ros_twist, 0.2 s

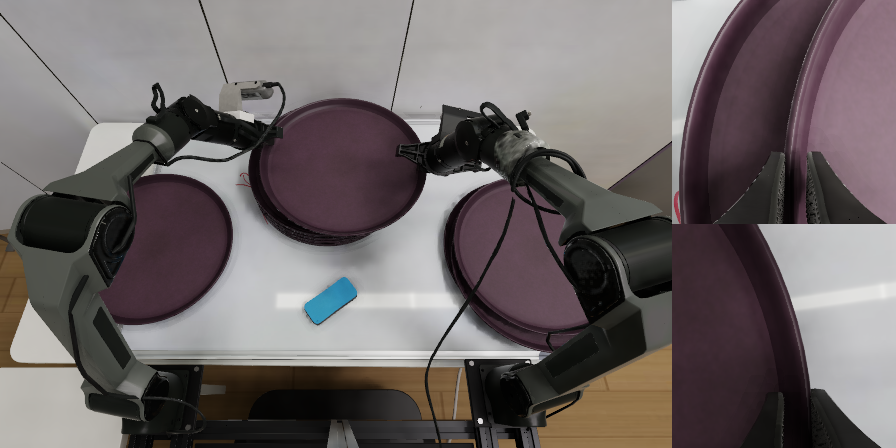R 422 -194 132, 39 13 -91, -12 -97 -19, 11. L 495 139 133, 43 -43 -79, -26 -90 35, 7. Camera -1 -2 761, 42 -1 -91, -2 -100 0

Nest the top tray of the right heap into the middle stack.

right_twist: {linear: {x: 0.048, y: 0.093, z: -0.058}, angular: {x: 0.00, y: -0.02, z: -0.01}}
right_gripper: {position: 0.000}
left_twist: {linear: {x: 0.053, y: 0.097, z: -0.056}, angular: {x: 0.00, y: 0.01, z: -0.01}}
left_gripper: {position: 0.000}
